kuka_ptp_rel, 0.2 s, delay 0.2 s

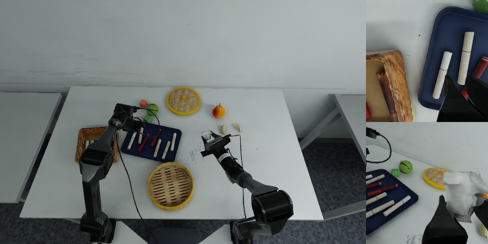R joints 14 87 -28 -15 -42 0, 376 -156 182, 87 43 -23, 47 -87 16, 43. L joints -10 123 -103 4 67 -11, 459 228 85, 13 4 -99, 0 -100 -4, 23. Camera -103 -31 1045, 54 -1 -84, 1 -100 2

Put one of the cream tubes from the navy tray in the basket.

R: GRIP(38.1)
L: PTP_REL {A1 -0.22, A2 0.43, A3 0.52, A4 -0.16, A5 -1.05, A6 -0.28}
L: GRIP(22.8)
